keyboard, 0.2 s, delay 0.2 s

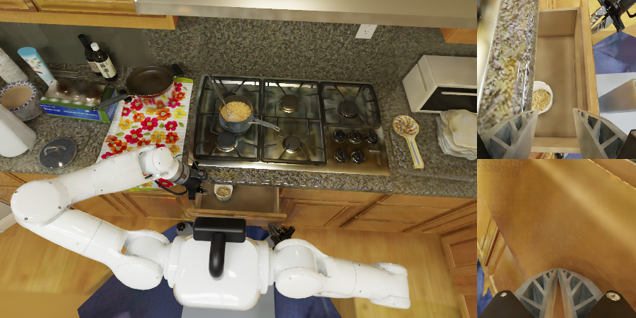R 158 1245 300, -50 36 79, 59 -52 61, 0. L -107 1041 405, 51 86 6, -4 9 -99, 36. Camera 1087, 1 89 46, 100 -1 0

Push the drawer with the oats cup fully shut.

R> d2 w34 L> d5 r35 w41 i7 e5 j7 z13
